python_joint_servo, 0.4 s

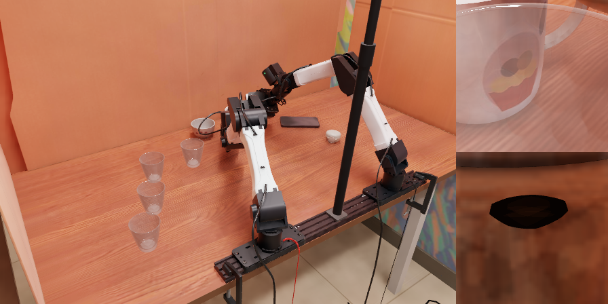R joints 11 130 102 -19 0 -67, 591 -139 97, 69 13 -72, 72 -24 65, 66. L joints -20 146 89 38 22 8, 579 -33 38, 69 -67 -29, -70 -72 0, 72. Camera -588 741 782, 73 -45 -52, -53 -85 0
right.servo_j([0.187, 2.269, 1.773, -0.333, 0.002, -1.170])
right.gripper.move(0.066)
left.servo_j([-0.354, 2.545, 1.546, 0.670, 0.389, 0.144])
left.gripper.move(0.072)

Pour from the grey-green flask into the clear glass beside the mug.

right.servo_j([0.132, 2.165, 1.507, -0.021, -0.297, -0.889])
right.gripper.move(0.060)
left.servo_j([-0.355, 2.545, 1.540, 0.660, 0.379, 0.147])
left.gripper.move(0.065)
